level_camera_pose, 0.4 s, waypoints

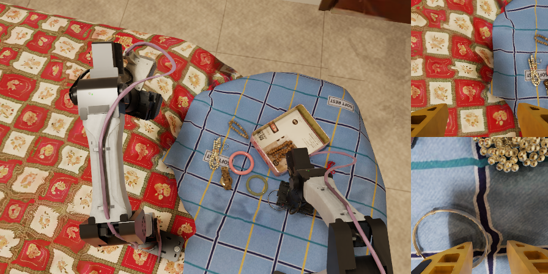R 249 1044 226, 2 100 0, 94 -2 -33, 29. L -153 748 411, 17 88 45, 94 -1 -34, 58. Camera 1070, 0 92 39, 100 0 0
R562761307502600500594498467029 L462687353517588545594499466058

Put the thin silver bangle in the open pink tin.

R562764305502600498594498467024
